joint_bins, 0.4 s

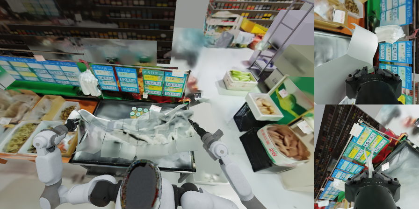R joints 65 -11 -80 133 166 -12 40, 469 -257 524, 84 41 -35, -8 -54 -84, 10. L joints 92 -27 -103 -110 -167 4 -86, 425 574 490, 79 7 -60, 61 -1 80, 19. Camera -54 -49 1323, 63 4 -77, 7 -100 1

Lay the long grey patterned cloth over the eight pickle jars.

128 134 128 123 126 128 129 0 115 136 134 136 128 128 124 0
